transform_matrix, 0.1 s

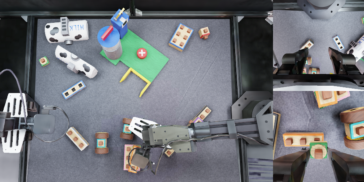R -46 -60 62, 0 0 -100, 42 91 0, 30. L -11 306 200, 0 -3 -100, 100 0 0, 53. Camera 2 -9 844, 12 0 -99, 0 -100 0
right matrix: -0.909 0.416 0.001 -0.046 0.416 0.909 0.005 -0.060 0.001 0.005 -1.000 0.062; gripper: 0.030
left matrix: 0.003 1.000 -0.005 -0.011 1.000 -0.004 -0.030 0.306 -0.030 -0.004 -1.000 0.200; gripper: 0.053

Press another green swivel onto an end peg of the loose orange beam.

right matrix: -0.912 0.411 0.002 -0.051 0.411 0.912 0.001 -0.063 -0.001 0.001 -1.000 0.052; gripper: 0.000
left matrix: 0.001 1.000 0.003 -0.010 1.000 -0.001 -0.011 0.305 -0.011 0.003 -1.000 0.197; gripper: 0.054
